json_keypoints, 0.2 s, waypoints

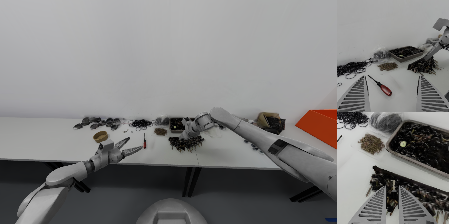R 574 -85 87, 44 22 -87, 43 -90 0, 28. L 474 252 153, 78 -54 -31, -57 -82 1, 119. Base. Camera 49 25 672, 84 0 -54, 0 -100 0
{"right": {"points": [521.1, -111.4, 191.1, 563.9, -63.7, 86.8, 584.7, -106.8, 86.6]}, "left": {"points": [380.8, 317.3, 189.8, 434.9, 195.0, 153.0, 514.1, 309.5, 152.2]}, "base": [0.0, 0.0, 0.000]}

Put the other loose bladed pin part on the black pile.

{"right": {"points": [522.2, -111.5, 193.8, 564.9, -63.0, 89.7, 586.4, -107.7, 89.5]}, "left": {"points": [380.9, 317.3, 189.6, 435.0, 195.0, 152.8, 514.2, 309.5, 152.0]}, "base": [-0.2, -0.2, 0.000]}
